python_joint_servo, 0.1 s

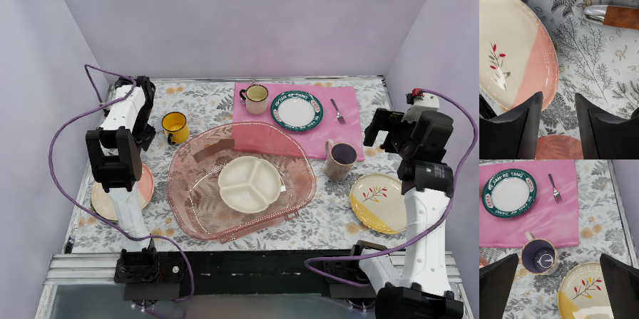R joints -14 54 60 -33 -10 1, 298 -351 285, 91 -6 -41, -10 -99 -8, 91. L joints 2 122 108 -85 -27 -60, 359 368 104, -14 45 -88, 85 -40 -34, 37. Camera -186 20 958, 51 2 -86, 0 -100 -2
right.servo_j([-0.253, 0.936, 1.054, -0.571, -0.174, 0.022])
right.gripper.move(0.091)
left.servo_j([0.029, 2.131, 1.885, -1.477, -0.465, -1.055])
left.gripper.move(0.037)

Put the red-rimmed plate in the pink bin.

left.servo_j([0.045, 2.173, 1.907, -1.491, -0.485, -1.043])
left.gripper.move(0.038)
